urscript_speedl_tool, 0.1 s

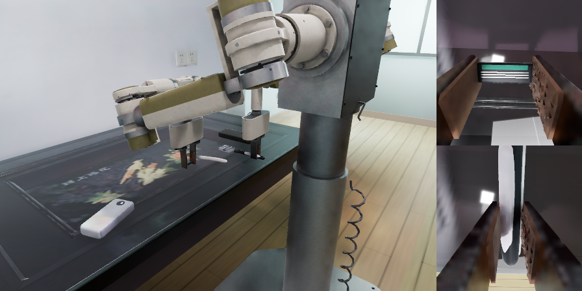R 144 490 1144, 1 100 -1, 61 0 79, 14. L -117 491 1077, 1 100 0, 61 0 79, 39. Camera 504, 0 36 93, 100 1 0

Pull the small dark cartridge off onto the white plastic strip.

speedl(in_tool([0.001, 0.001, 0.007, -0.07, 0.00, -0.01]), a=5) # right
rq_move(156) # right
speedl(in_tool([-0.001, 0.005, 0.001, 0.00, 0.00, 0.00]), a=5) # left
rq_move(74) # left
